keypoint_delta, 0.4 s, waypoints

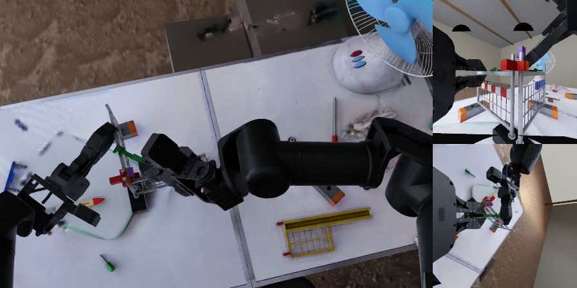R -149 942 291, -62 71 33, 48 0 88, 10. L -244 967 377, 55 -1 84, 1 100 0, 10. Camera 1112, 0 94 34, 100 0 0

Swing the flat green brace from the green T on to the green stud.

R500500502493500485504500508 L500500500499490500499510500
